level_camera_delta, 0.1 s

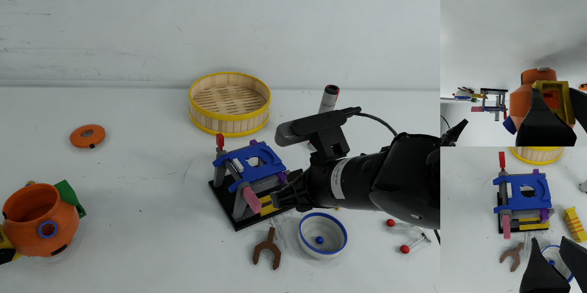R 125 366 316, -21 77 61, 93 -3 35, 32. L -328 440 252, 55 66 51, -69 1 73, 38. Camera 515, 1 67 74, 100 -1 0

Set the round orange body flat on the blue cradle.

R500500500500500500501 L500479500502501498488
